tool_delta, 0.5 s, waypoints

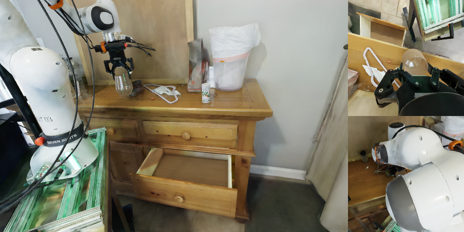R -293 206 879, -1 100 -4, -100 -1 2, 77. Camera 349, -5 46 89, 99 10 0

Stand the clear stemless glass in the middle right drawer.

R647386519501496518460
